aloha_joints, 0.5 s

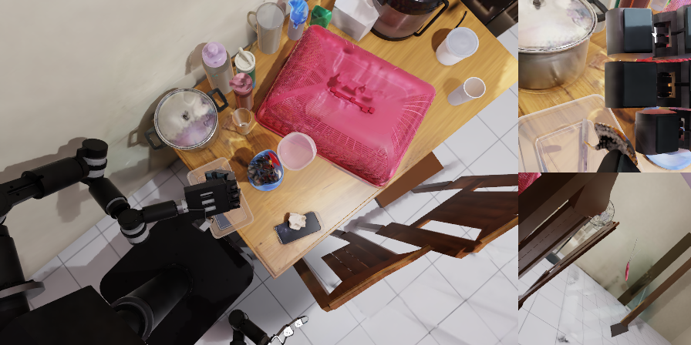R joints 96 -74 -122 -49 87 -127 -9, 342 -470 185, 93 -1 -36, 2 100 1, 114, tips -112 -40 144, -161 -174 131, -136 -195 131, -110 -215 123. L joints -119 -69 -29 111 -152 64 -22, 456 88 214, 13 49 -86, 99 2 16, 0, tips -108 77 121, -92 88 103, -55 88 99, -34 108 98. Camera 507 -60 1286, 8 8 -99, 69 -72 0
[-2.071, -1.203, -0.502, 1.938, -2.660, 1.115, -0.378, 0.00, -0.108, 0.077, 0.121, -0.092, 0.088, 0.103, -0.055, 0.088, 0.099, -0.034, 0.108, 0.098, 1.674, -1.288, -2.134, -0.859, 1.524, -2.215, -0.154, 1.00, -0.112, -0.040, 0.144, -0.161, -0.174, 0.131, -0.136, -0.195, 0.131, -0.110, -0.215, 0.123]

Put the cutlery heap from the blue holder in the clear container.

[-2.032, -1.168, -0.490, 1.901, -2.626, 1.053, -0.403, 0.00, -0.108, 0.077, 0.121, -0.092, 0.088, 0.103, -0.055, 0.088, 0.098, -0.034, 0.108, 0.099, 1.674, -1.288, -2.134, -0.859, 1.524, -2.215, -0.154, 1.00, -0.112, -0.040, 0.144, -0.161, -0.173, 0.131, -0.136, -0.195, 0.131, -0.109, -0.214, 0.123]
